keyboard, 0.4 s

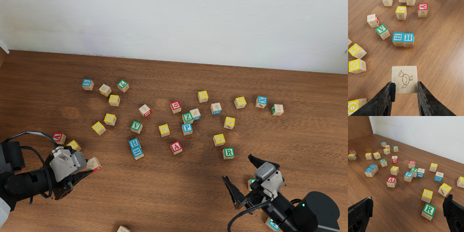R 161 571 122, -56 27 78, 81 1 58, 91. L -248 616 139, 59 68 43, 52 8 -85, 32. Camera 747, -1 90 43, 100 1 0

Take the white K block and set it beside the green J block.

R> a23 f2 w10 k3 q11 l2 x14 L> d48 r10 w3 k2 e8 l1 x32
